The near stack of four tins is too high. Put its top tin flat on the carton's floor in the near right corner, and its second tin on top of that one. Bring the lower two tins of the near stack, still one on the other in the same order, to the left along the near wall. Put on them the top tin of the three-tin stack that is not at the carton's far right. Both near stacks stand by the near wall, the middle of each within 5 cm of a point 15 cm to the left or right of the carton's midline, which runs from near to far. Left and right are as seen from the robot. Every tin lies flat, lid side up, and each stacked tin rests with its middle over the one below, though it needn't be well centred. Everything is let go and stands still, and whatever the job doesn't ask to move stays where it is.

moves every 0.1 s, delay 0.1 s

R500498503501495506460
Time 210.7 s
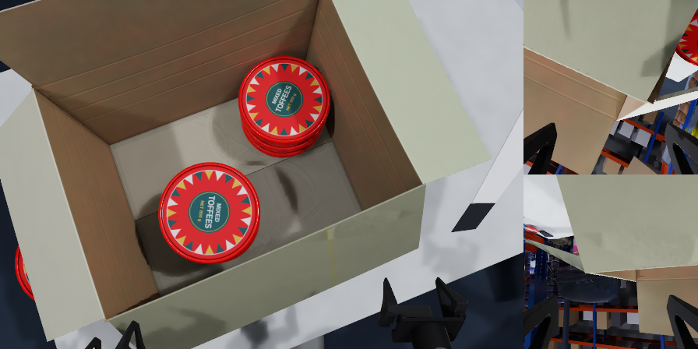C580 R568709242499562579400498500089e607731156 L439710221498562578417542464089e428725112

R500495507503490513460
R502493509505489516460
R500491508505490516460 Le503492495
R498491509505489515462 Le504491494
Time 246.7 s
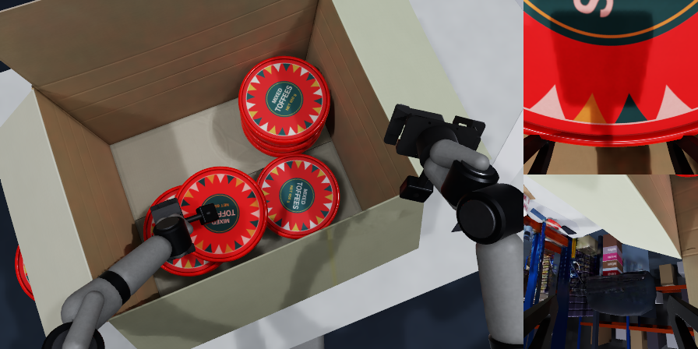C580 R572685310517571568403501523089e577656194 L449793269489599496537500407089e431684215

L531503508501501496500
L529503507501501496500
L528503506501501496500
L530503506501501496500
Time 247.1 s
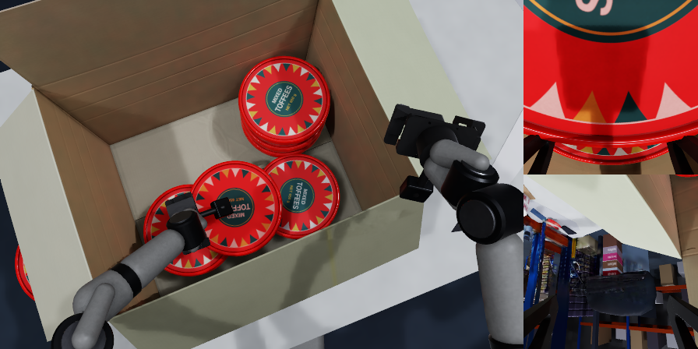C580 R572685310517571568403501523089e577656194 L460793273494600498537501407089e434687219

L532504506500501497500
L533505507500501497500
L531501512501500498500
L529500512502500498500
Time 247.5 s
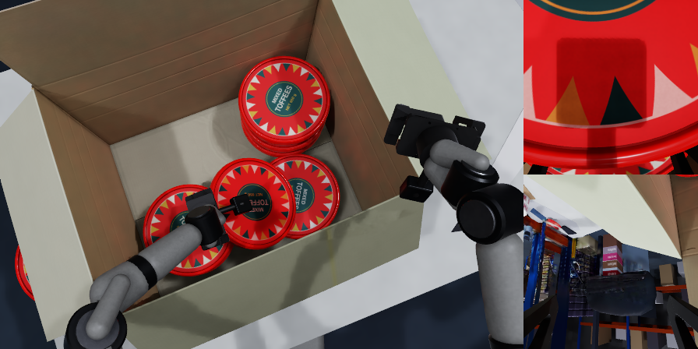C580 R572685310517571568403501523089e577656194 L471794275498600498535499406089e438689222

L528500509501501497500
L524500507
L514500504
L511501502501500499500
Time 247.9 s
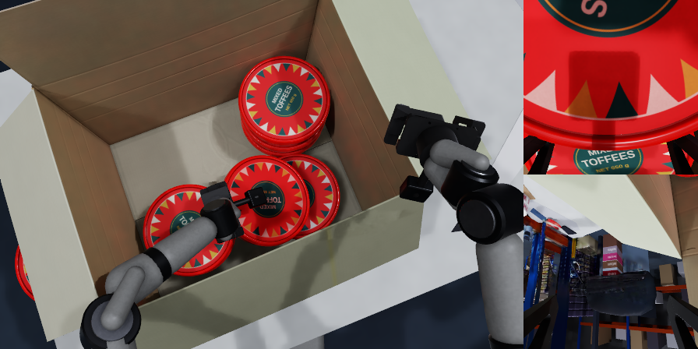C580 R572685310517571568403501523089e577656194 L479793279500600500534500406089e443691225

L512501503
L514501503
L514500503
L512500502500501498500
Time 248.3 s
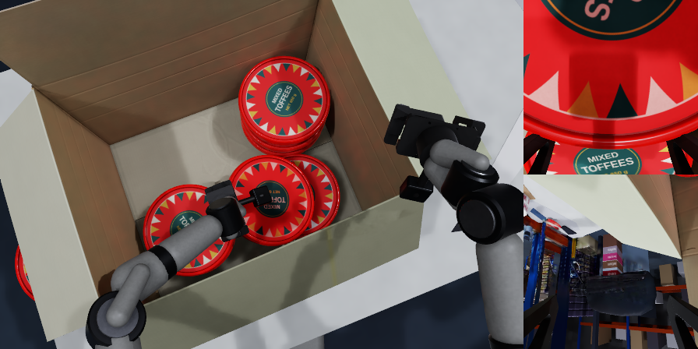C580 R572685310517571568403501523089e577656194 L482794280501600500535500406089e444692226

L510500503
L506500503
L508500503
L507500502
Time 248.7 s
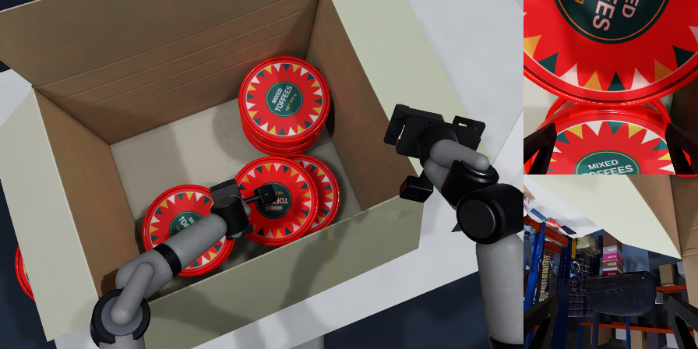C580 R572685310517571568403501523089e577656194 L485794281502600501534500406089e446693227

L504500502
L502500501
hold
hold
